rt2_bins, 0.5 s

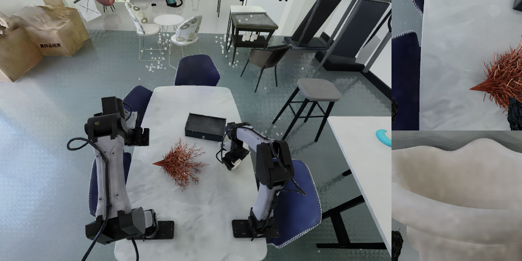R 299 -182 50, -15 -11 -98, 63 -77 -1, 93. L 270 280 305, 48 1 -88, 3 -100 0, 94. Camera -127 53 843, 64 -3 -77, -2 -100 2

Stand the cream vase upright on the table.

0 139 134 128 105 153 130 1 128 128 128 128 128 128 0
